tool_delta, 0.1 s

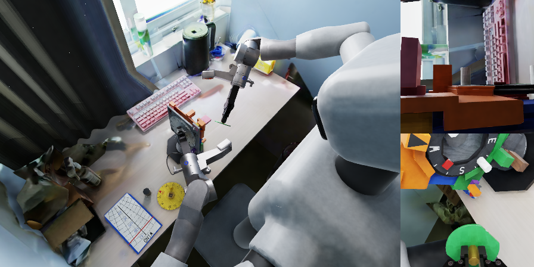R 95 656 460, -32 59 -75, 1 79 62, 11. L -73 628 401, -28 20 94, 16 97 -16, 0. Camera 798, 0 85 52, 100 0 0

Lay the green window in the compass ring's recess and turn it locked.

R509494497504503502489 L500500500500500500500
